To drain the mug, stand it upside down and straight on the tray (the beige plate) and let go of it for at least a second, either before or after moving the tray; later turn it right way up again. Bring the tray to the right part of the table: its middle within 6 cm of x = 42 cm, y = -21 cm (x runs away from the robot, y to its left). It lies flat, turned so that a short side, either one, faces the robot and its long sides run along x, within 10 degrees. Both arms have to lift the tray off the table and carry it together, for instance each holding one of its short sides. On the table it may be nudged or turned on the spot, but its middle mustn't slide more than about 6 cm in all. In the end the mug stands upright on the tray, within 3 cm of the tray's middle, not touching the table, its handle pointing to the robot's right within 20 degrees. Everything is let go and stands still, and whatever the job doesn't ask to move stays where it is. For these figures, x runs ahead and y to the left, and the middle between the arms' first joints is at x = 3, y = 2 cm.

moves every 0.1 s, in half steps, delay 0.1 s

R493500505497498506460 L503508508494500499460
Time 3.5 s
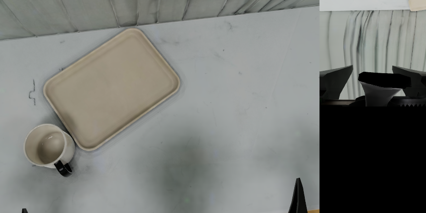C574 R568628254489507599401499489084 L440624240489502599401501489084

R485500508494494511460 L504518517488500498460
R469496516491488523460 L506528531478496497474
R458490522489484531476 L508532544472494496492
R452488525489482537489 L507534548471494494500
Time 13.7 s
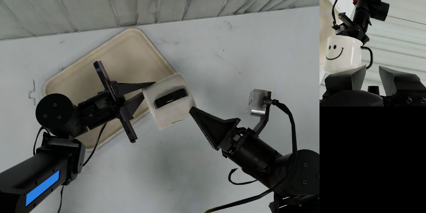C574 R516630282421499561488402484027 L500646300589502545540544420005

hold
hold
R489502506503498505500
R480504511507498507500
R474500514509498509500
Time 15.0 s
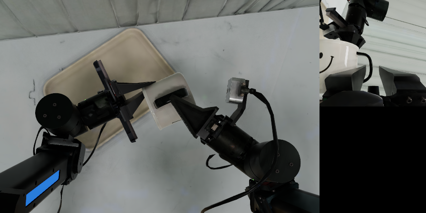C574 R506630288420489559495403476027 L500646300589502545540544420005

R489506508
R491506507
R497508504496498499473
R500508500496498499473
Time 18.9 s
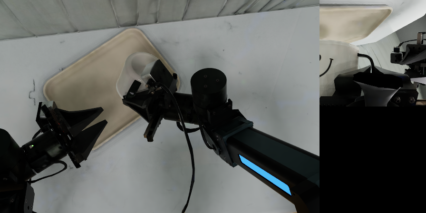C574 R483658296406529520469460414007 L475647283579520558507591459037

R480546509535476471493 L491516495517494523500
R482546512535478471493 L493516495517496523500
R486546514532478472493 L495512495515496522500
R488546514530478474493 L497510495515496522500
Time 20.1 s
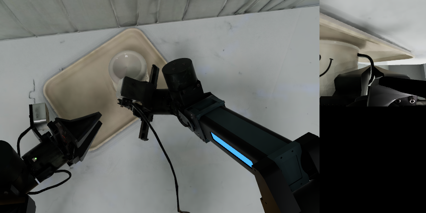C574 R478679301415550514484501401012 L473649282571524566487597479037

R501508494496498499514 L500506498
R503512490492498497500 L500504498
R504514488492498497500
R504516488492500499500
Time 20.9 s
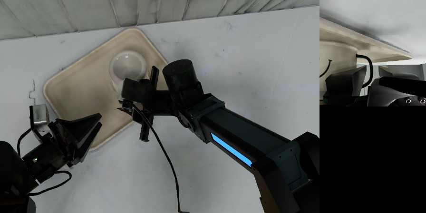C574 R479680299415551513485499401026 L473649282571525566487597478037

R514486500
R510490497
R512492498
R516490498
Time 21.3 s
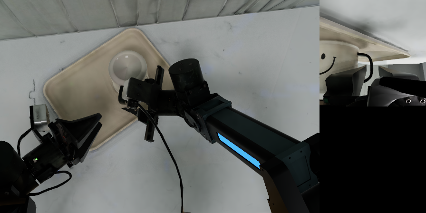C574 R482678299415551513485499401026 L473649282571525566487597478037

R516490498
R514490498
R510492499
R506496499
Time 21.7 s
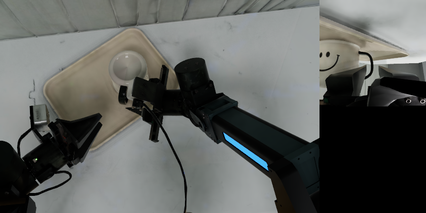C574 R484677299415551513484499401026 L473649282571525566487597477037

hold
hold
R500496500
R500496500
hold
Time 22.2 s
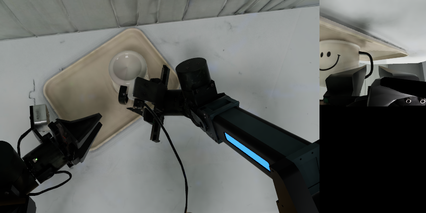C574 R484677299415551513484499401026 L473649282571525566487597477037

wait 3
R494504501
R488506502
R475514506498502500500
R467522507498504498500
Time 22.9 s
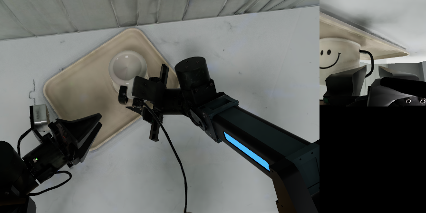C574 R482677300414550513485499401026 L473649282571525566487597477037

R471522508
R478516509
R491510509500504500474
R495508505500504500474
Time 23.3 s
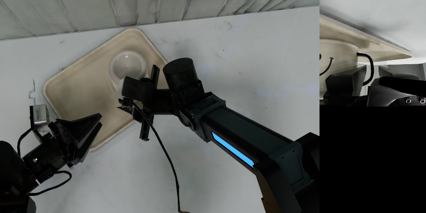C574 R478679300415551513484499401012 L473649282571525566487597477037

R497506504500504500488
R498506502500502500493
R498506502500502498493
R498506502500502498493
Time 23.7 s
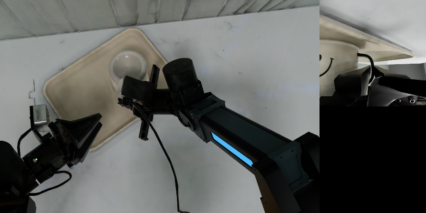C574 R478679300415550514483499401007 L473649282571525566487597477037

R498494502
R500484500
R500462500498502500493
R500442498496504501493
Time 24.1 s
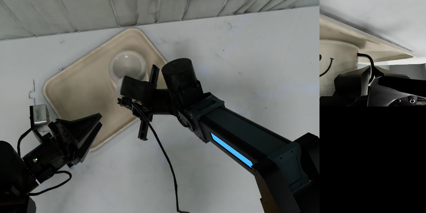C574 R478679300416552514482497402008 L473649282571525566487597477037

R496432497485508504493 L500500502503500505500
R490426499478510509493 L500500502507500507500
R486428496470514510493 L500500500511498510500
R486428496468514511493 L500498500512498512500
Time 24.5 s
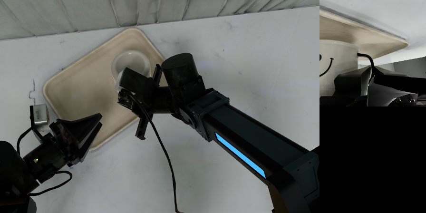C574 R479671298417555512473480406008 L473650282570526567484597480037

R488430496466514511493 L500496502512498512500
R488428498466514513493 L500496502512498512500
R490430501466516513493 L500498502512498512500
R490430501466516513493 L500498502513498510500
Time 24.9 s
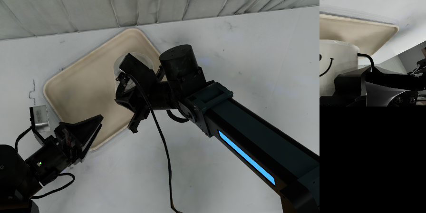C574 R478664297417555509463457418008 L474650282567527569477596485037

R492432503466516513493 L500496502513498510500
R493432505466516513493 L500496502512498512500
R495432507466516511493 L500498502512498512500
R497434510466516511493 L500498502512498512500
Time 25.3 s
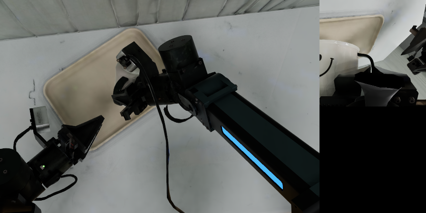C574 R478658297416554506456439434007 L474650282565526571472595490037

R499436510464516513493 L500498502512498512500
R501438508464516513493 L502498502512498512500
R501442510464516513493 L502498502512498512500
R501444510464516511493 L500498502513498510500
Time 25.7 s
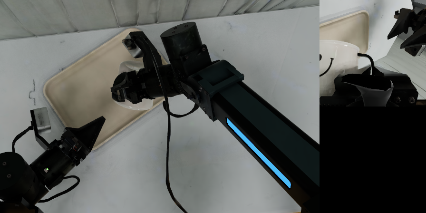C574 R478652299415553503451424458007 L474651282562526574465594496037

R503448510464514513493 L500498500513498510500
R505454509464516513493 L502500500512498512500
R507460509462516511493 L502500502510498512500
R504458511462516511493 L502500502510498512500
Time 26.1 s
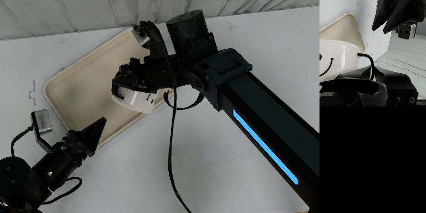C574 R479646301414550502450415485007 L474651282560525576459591502037

R504456511462514513493 L502502500510498512500
R507460509462516513493 L502502500512498512500
R509464507460516510493 L502502500513498510500
R509464509460516510493 L502500500513498510500
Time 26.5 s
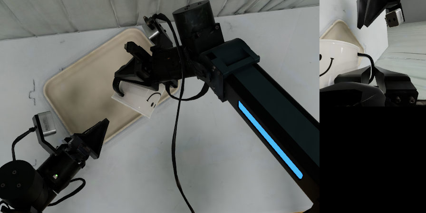C574 R481643303412548500453413517007 L475652281557525578453588507037

R511466508462516513493 L502500500512498512500
R511470506462516513493 L502500500512498512500
R511472506462514513493 L502502500510498512500
R509468505464514513493 L502502500511498510500
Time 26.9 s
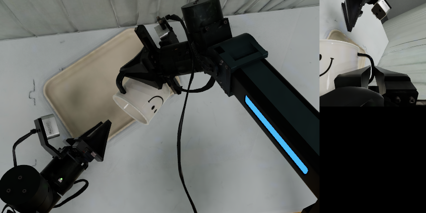C574 R484642305411545500459419541007 L476652281555524580447584512037

R506470503476508511493 L502500500507498507500
R506474501476508511493 L502500500509498507500
R510474501470510512493 L502500500509498509500
R508474499476508511493 L500498500507500507500
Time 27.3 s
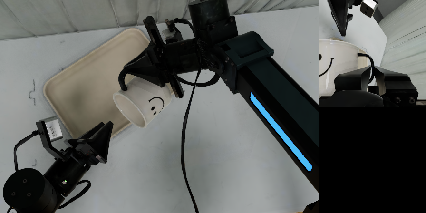C574 R486641306410543500466428561007 L476653281553523582442580515037

R506474499482506512493 L500498502505500505500
R503472496486504510493 L500500500505500505500
R500468498492500511493
R500466498499498510493
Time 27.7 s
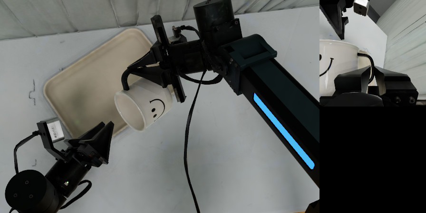C574 R487642306409541501471435570007 L476653281553522582440578517037

R498468498501496508493
R499470496501496508493
R499470496501496508493
R499478496501498506493
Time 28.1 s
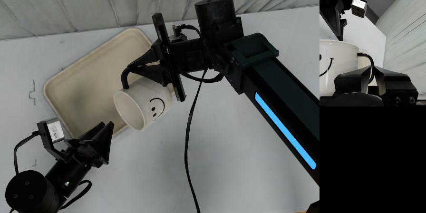C574 R487640306408539500472435570007 L476653281553522582440578518037

R500486500
R500492500
hold
hold
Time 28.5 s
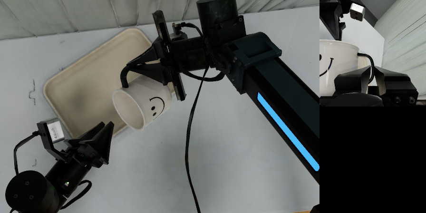C574 R487638306407538500473434570007 L476653281553522582440578518037

hold
L505502507
L510502516
L518504529498500498500
L523508536
L517510525497498495500
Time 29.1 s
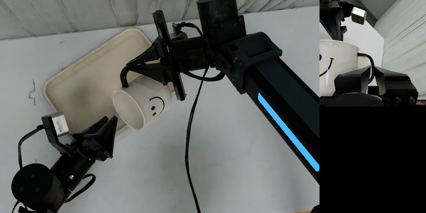C574 R487638306407538500473434570007 L479653285553521582440578519037

L513508520
L511506522
L511502522497500495500
L510506516
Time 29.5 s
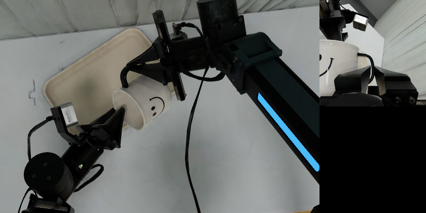C574 R487638306407538500473434570007 L482655290553521582441579518037

L508506513
L505506507
L505504509
L506506511
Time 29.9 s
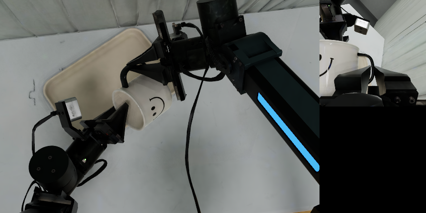C574 R487638306407538500473434570007 L483655292553521582442579517037

L508506513
L505504507496500497463
L502502502496500497463
L500504500498500498477
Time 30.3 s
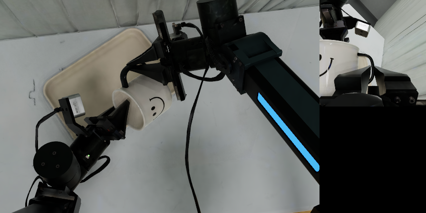C574 R487638306407538500473434570007 L484656293553522582442579517006

L500500502498500498495
L500500502498500498495
L500500500498500498495
hold
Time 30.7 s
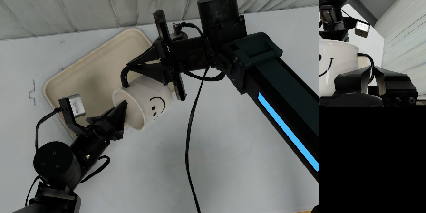C574 R487638306407538500473434570007 L484656293553521582442579517006

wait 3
R500506500500500498520 L500498500
R498510500500500498520 L500494500
R500510502500500498514 L500490502
R503518505 L503476505508502501496
R519512505 L503472507512502500496
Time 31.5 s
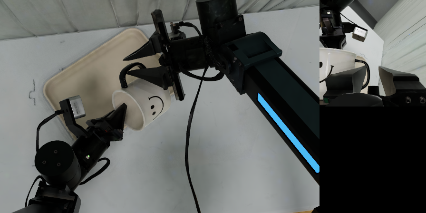C574 R486636305407536498473433569026 L484659292552526581442581511005

R535508507 L503474507512502500496
R560500507499504494500 L503474507512502500496
R576496507499504494500 L503474507512502502496
R556504504499502494500 L503478505510502501496
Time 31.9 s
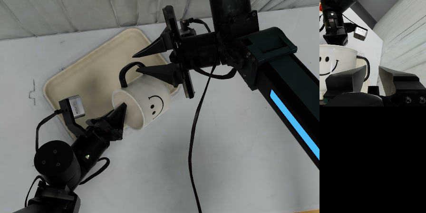C574 R493633306407536499473432568026 L484658292553525581442581512005

R536530513505500491500 L495490505497496506496
R527550524514498486500 L487500506486492510496
R521574537521496479500 L476516509473484516496
R516588545528496476500 L470530510465480519496
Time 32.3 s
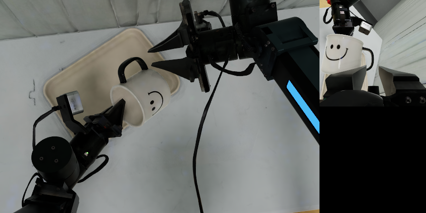C574 R499635310408538500470427561026 L482656294548531582438578506005

R510592542530494474500 L469534508460480522496
R510588542532494474500 L471532506460480522496
R508582540532494472500 L471530506460480522496
R509580536532494472500 L471530504460480522496
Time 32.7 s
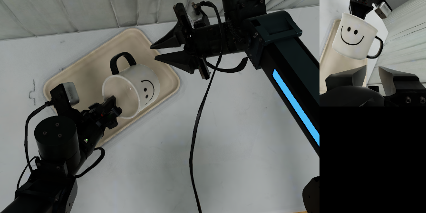C574 R499647318412548505458420542026 L477660297532555577429568481005

R509576532532492474500 L471528504458480522496
R509572532532492474500 L471526504458478522496
R510566530532494474500 L471528504458478522496
R510562528534494473500 L470532500456478522496
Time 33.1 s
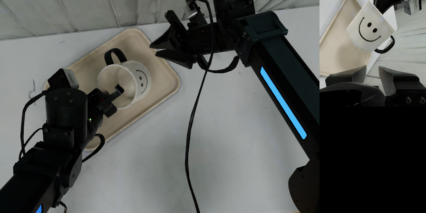C574 R499654322417555510449418525026 L473662300517572567425554462005

R510556526534494473500 L470530500456478522496
R513558522534494473500 L470528500458478522496
R513554520534494475500 L470528500458476524496
R512544518532494476500 L470526496458478522496
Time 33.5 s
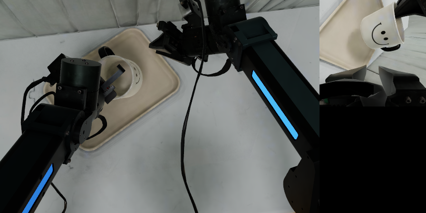C574 R499662326424562519437422502026 L469665304498588548426531440005

R512526516523496481500 L476522486469484518496
R512522512521498483500 L478518483471486516496
R513526508517500482500 L479516491473488516496
R513524510519500483500 L477514493473488516496
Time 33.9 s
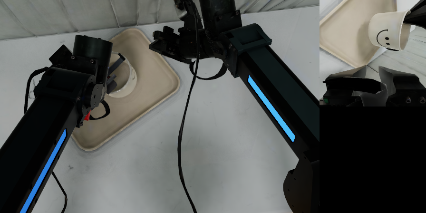C574 R499663327427564525432427489026 L467667307489593534429517431005

R513524510516500484500 L478516487475488517496
R513524508516498484500 L476516482473488516496
R513522508516498484500 L476514484473488518496
R513520506512500488500 L481510481480490515496
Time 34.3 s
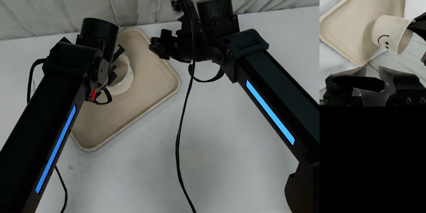C574 R499664328430565529429432480026 L465669309482596524433506426005

R513520506506502489500 L481508475484494512496
R513520506501504490500 L485506476489498508496
R514520504499504492500 L487504480491498509496
R512522502499504492500 L487504480493498509496
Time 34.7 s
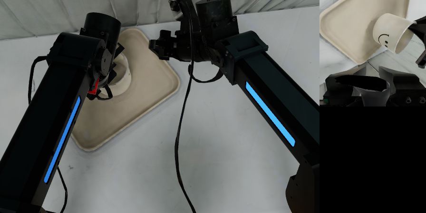C574 R499663328430565531429434477026 L465669308481596520434503425005

R512522502499504492500 L486504482493498509496
R510520501499504494500 L490502484493498507496
R506514499 L493500493
R504510501 L497502495
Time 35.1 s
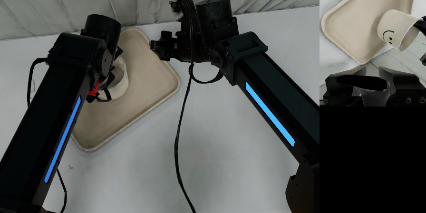C574 R500665329432566532427436478026 L463669306478596517435498424005

R502504502 L499504496
R502502500
hold
hold
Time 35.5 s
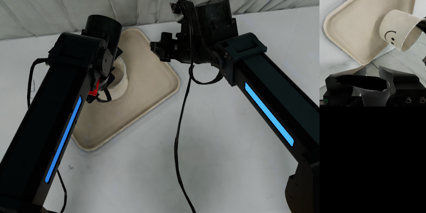C574 R500666328433567532426436479026 L463670306477596517435498424005

hold
hold
L502510500
L504518501
L504524503
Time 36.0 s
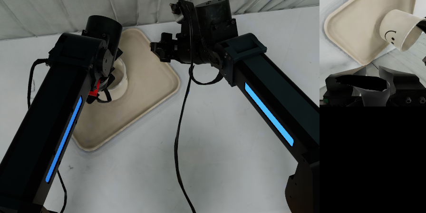C574 R500666328433567532426436479026 L463671306476596516435497424005

L503520505
L501516504
L501514504
L501510504
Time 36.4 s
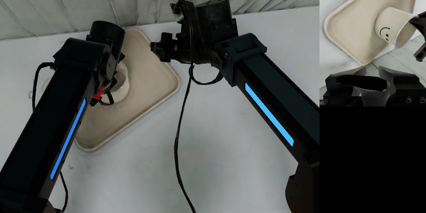C574 R500666328433567532426436479026 L464674306476596516435497424005

L502512502
L502518500
L500516500500500500529
L500514500500500500529
